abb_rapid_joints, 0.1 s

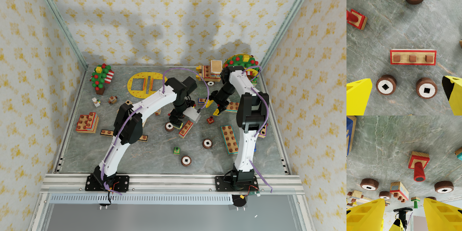R joints 3 125 106 -86 -26 52, 359 -207 93, -27 42 -87, -79 -61 -4, 50. L joints -42 132 123 -75 15 76, 300 -63 106, -11 -25 -96, -84 53 -4, 92. Camera -165 3 954, 49 -1 -87, 0 -100 1
T_ROB_R: MoveAbsJ [3.3,125.4,105.9,-85.9,-25.8,52.3], vmax, fine, tool0;
T_ROB_R: g_MoveTo 49.8;
T_ROB_L: MoveAbsJ [-42.3,132.0,123.3,-75.2,15.2,76.1], vmax, fine, tool0;
T_ROB_L: g_MoveTo 92.3;

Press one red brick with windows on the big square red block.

T_ROB_R: g_MoveTo 49.9;
T_ROB_L: MoveAbsJ [-43.5,132.7,121.8,-76.7,14.6,76.5], vmax, fine, tool0;
T_ROB_L: g_MoveTo 93.0;
